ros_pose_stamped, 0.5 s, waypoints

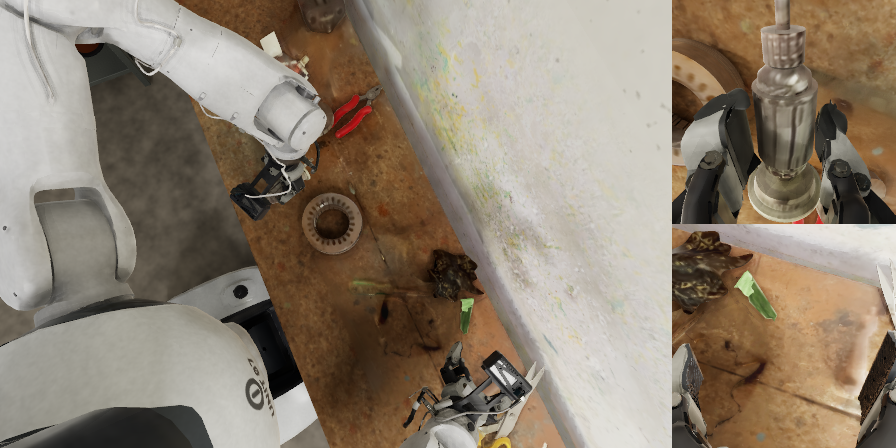R 446 -177 158, 72 20 -66, 28 -96 1, 109. L 253 314 123, -27 -11 -96, -38 93 0, 39. Camera 259 57 909, 8 17 -98, 90 -44 0
right_pose: {position: {x: 0.4460, y: -0.1770, z: 0.1584}, orientation: {x: -0.903, y: -0.129, z: -0.406, w: 0.054}}
right_gripper: {position: 0.1094}
left_pose: {position: {x: 0.2529, y: 0.3145, z: 0.1231}, orientation: {x: 0.190, y: -0.971, z: 0.027, w: 0.143}}
left_gripper: {position: 0.0394}

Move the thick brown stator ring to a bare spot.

right_pose: {position: {x: 0.4157, y: -0.0122, z: 0.1491}, orientation: {x: -0.919, y: -0.290, z: -0.256, w: 0.080}}
right_gripper: {position: 0.0849}
left_pose: {position: {x: 0.2528, y: 0.3145, z: 0.1231}, orientation: {x: 0.190, y: -0.971, z: 0.027, w: 0.142}}
left_gripper: {position: 0.0000}
